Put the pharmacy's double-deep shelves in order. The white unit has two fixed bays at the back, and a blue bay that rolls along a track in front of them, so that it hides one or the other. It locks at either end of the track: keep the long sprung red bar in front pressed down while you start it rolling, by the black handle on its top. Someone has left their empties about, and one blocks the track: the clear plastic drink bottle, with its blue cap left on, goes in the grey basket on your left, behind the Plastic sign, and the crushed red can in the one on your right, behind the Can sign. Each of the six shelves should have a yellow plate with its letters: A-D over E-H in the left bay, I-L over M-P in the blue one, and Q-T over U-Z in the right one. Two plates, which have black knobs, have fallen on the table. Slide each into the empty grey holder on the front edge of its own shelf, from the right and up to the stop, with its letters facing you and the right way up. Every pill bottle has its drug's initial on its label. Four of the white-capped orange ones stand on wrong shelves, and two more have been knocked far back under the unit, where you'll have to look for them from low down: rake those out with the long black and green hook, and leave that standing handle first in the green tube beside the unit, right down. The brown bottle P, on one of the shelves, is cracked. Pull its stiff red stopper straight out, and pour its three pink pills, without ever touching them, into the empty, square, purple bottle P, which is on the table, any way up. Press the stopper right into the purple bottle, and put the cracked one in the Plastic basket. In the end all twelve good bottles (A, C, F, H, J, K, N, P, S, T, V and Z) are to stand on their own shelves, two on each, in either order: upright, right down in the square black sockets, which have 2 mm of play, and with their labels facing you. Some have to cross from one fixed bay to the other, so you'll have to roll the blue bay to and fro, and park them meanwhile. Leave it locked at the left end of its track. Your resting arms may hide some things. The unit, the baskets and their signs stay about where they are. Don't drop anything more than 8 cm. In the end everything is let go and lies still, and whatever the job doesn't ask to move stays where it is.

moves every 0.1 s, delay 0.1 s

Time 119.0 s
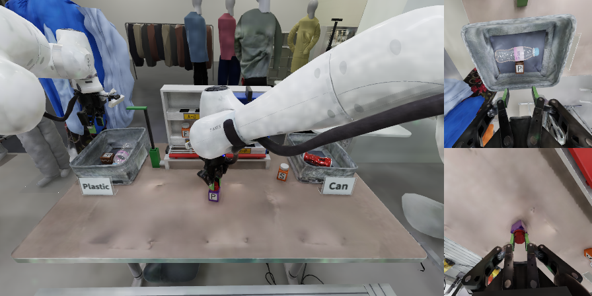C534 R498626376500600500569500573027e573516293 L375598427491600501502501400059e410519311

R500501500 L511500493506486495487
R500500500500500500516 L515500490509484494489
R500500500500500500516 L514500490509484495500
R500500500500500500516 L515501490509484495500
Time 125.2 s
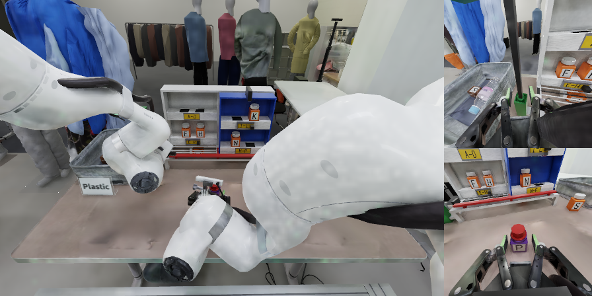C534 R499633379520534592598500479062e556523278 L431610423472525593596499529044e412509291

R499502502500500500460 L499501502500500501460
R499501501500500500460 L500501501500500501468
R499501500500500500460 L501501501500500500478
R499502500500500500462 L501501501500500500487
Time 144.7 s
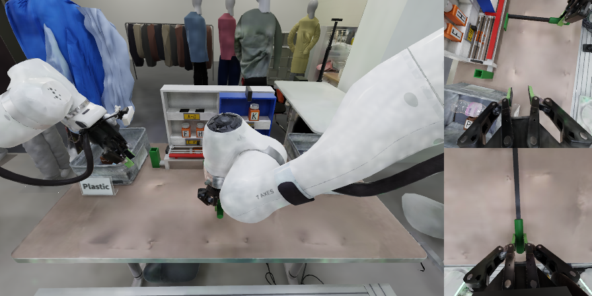C534 R503628354500598521600500503021e589507281 L428602381545588514528500404042e390504260

R503499500
hold
hold
hold
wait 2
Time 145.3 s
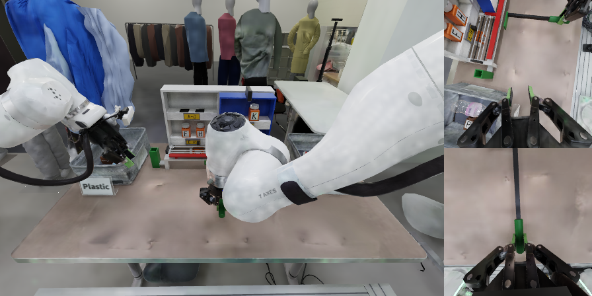C534 R504627354499598521600500503021e589507280 L428602381545588514528500404042e390504260

hold
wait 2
R499513503
R499527506
R499532516
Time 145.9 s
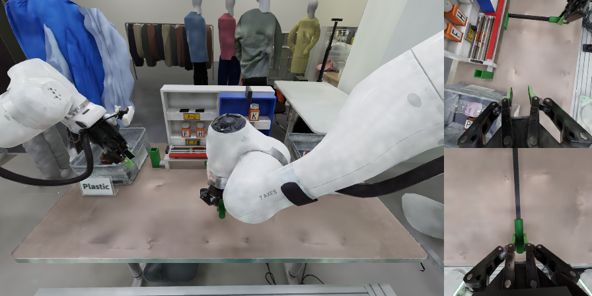C534 R504630354499598520600500503021e589507281 L428602381545588514528500404042e390504260

R499525523
R498508531
R497502533
R498500535
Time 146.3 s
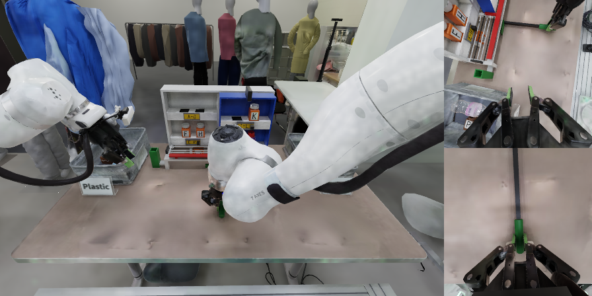C534 R504638364499598521600501503021e583511290 L428602381545588514528500404042e390504260

R499501534
R498501533
R498501534
R498501534
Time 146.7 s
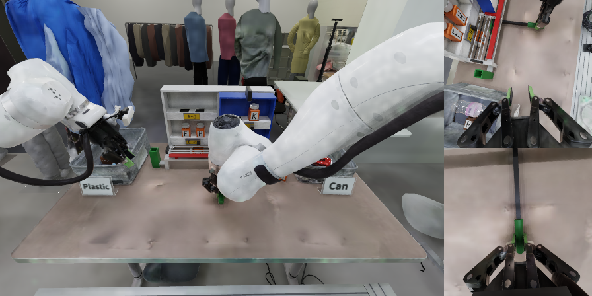C534 R504638380499598521600500503021e580515297 L428602381545588514528500404042e390504260

R498502534
R497501533
R498501534
R491501525
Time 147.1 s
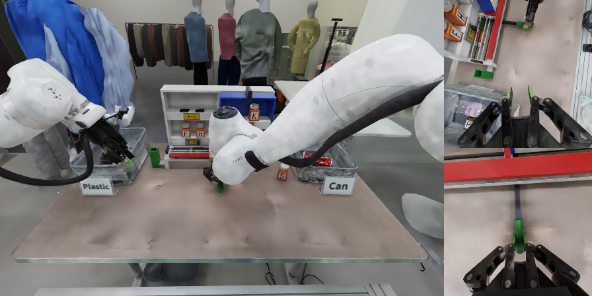C534 R503638392499598521600500503021e577519304 L428602381545588514528500404042e390504260

R484501516
R476501504
R475501502
R474501501
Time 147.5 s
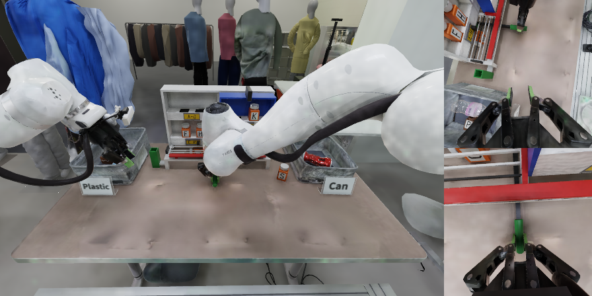C534 R496638398499598521600501503021e574524308 L428602381545588514528500404042e390504260

R474502501
R481501494e487507498
R487501487e491501493
R495500478
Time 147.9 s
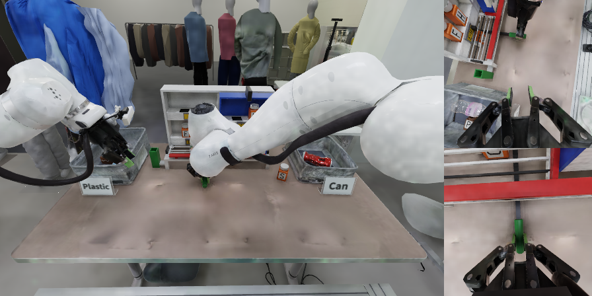C534 R487638396499598521600500503021e569527309 L428602381545588514528500404042e390504260

R500500474
R504500473
R502501472
R502501473
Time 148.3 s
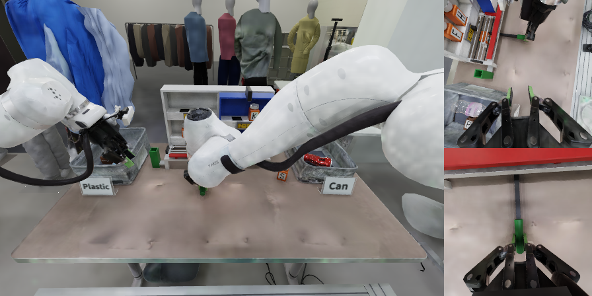C534 R486638385499598520600500503021e570523303 L428602381545588514528500404042e390504260

R502501473
R502500473
R501500473
R502500473
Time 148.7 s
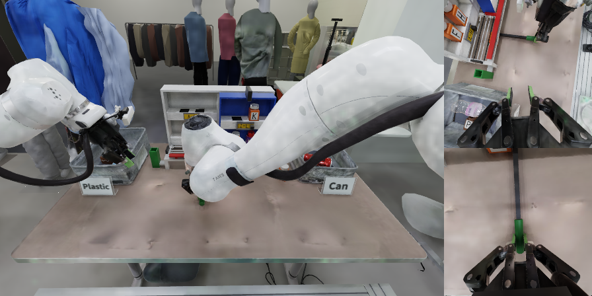C534 R487638373499598520600500503021e572519298 L428602381545588514528500404042e390504260

R502501473
R502500472
R501500471
R501500471
